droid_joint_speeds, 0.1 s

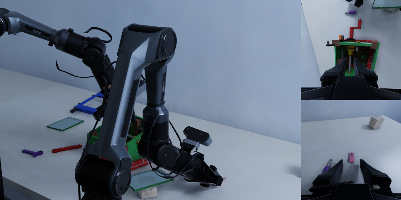R joints 9 118 -22 18 -56 -1, 362 -314 21, 81 -15 -57, -19 -98 0, 49. L joints -50 119 -90 10 45 45, 340 -55 119, 37 -19 -91, -91 12 -39, 23. Camera -577 -894 577, 73 61 -31, 64 -77 0

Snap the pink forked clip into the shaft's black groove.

[-0.02, 0.11, -0.11, -0.02, 0.00, 0.00, 0.50, 0.00, 0.00, 0.00, 0.00, 0.00, 0.00, 0.77]
